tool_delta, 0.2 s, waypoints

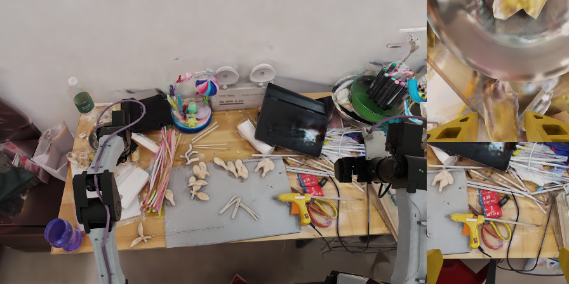R 386 753 353, -2 89 46, 100 -1 6, 94. L -344 1035 542, -28 93 23, 65 0 76, 38. Camera 1061, 0 87 50, 100 0 0

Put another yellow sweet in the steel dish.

R500500500 L503499513500500500501
